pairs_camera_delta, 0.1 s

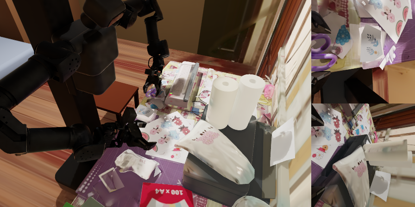R -11 132 922, 85 6 53, 38 63 -68, 107. L -31 -58 1402, -24 95 20, -89 -30 33, 75. Camera 961, 0 -73 -68

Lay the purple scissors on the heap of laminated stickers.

R: position x=+0 y=+0 z=+0 rotation rx=+0.0 ry=+0.0 rz=+0.1 | L: position x=+8 y=+7 z=+29 rotation rx=+0.9 ry=-0.2 rz=-0.7 grip=-14
